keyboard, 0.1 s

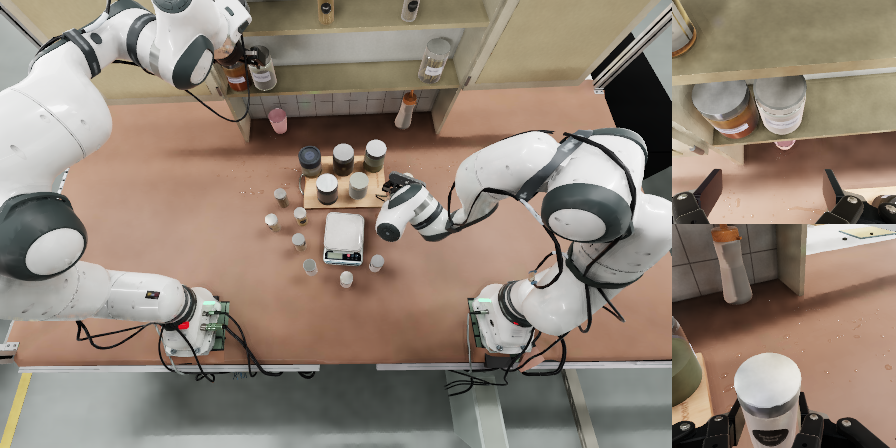R 250 960 534, 32 56 77, 92 1 -40, 43. L -269 597 718, 2 84 54, 100 1 -7, 84. Camera 1048, -1 93 36, 100 1 0

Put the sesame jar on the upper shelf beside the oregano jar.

R> d1 r24 w13 q2 x22 L> a14 f6 s4 k2 x1
